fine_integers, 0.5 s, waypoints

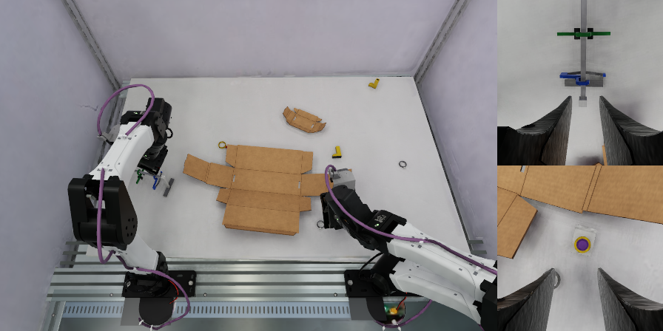R 191 -186 47, 68 14 -72, 20 -98 0, 43. L 307 338 117, 12 49 -86, 97 -25 -1, 27. Camera -167 21 946, 50 4 -87, 0 -100 -4
19131,-18584,4686,-28235,-2842,-11469,4272,30663,33773,11736,-21784,-16830,-5808,2750

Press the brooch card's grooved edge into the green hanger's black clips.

19549,-19067,4822,-28374,-2402,-11894,4188,30662,33751,11728,-21794,-16837,-5798,2840
